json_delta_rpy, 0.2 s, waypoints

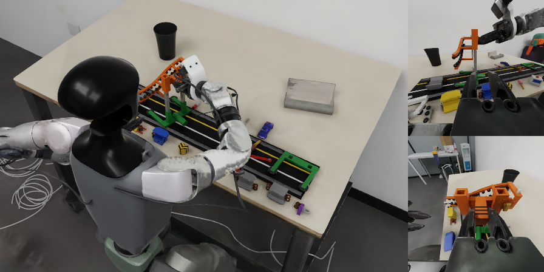R 357 115 159, 22 92 -33, 97 -23 0, 18. L 221 156 112, 96 -28 1, -28 -96 1, 21. Camera -354 -464 923, 56 39 -73, 57 -82 0

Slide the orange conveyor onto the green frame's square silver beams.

{"right": {"position": {"x": -1.9, "y": 0.2, "z": -17.6}, "rotation": {"roll": -0.9, "pitch": 0.5, "yaw": -0.2}, "grip": 0.00}, "left": {"position": {"x": -0.5, "y": 0.0, "z": -0.6}, "rotation": {"roll": 0.3, "pitch": 0.4, "yaw": 0.6}}}
